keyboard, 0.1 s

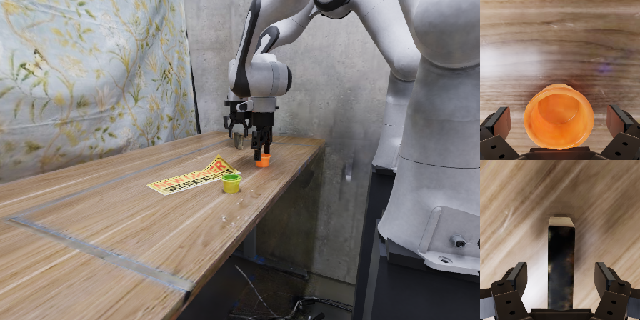R -8 194 1211, 0 100 0, 96 0 29, 60. L 78 219 894, 0 100 0, 42 0 91, 85. Camera 254, 0 25 97, 100 0 0

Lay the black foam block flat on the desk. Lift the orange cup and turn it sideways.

-
